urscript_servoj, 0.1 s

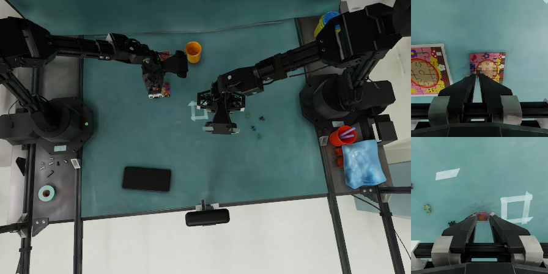R joints 0 17 20 0 51 -83, 2 -74 38, 0 4 -100, 14 99 4, 17. L joints 21 15 28 0 46 20, 127 136 17, 0 0 -100, -100 -1 0, 4. Camera -271 -8 861, 21 -1 -98, -10 -100 -1
servoj([-0.0030, 0.3001, 0.3416, 0.0015, 0.8898, -1.4468]) # right
rq_move(189) # right
servoj([0.3579, 0.2664, 0.4905, -0.0061, 0.8005, 0.3522]) # left
rq_move(241) # left

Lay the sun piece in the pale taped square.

servoj([-0.0165, 0.3813, 0.2168, 0.0064, 0.9457, -1.8175]) # right
rq_move(204) # right
servoj([0.3609, 0.2819, 0.4908, -0.0070, 0.8015, 0.3569]) # left
rq_move(236) # left
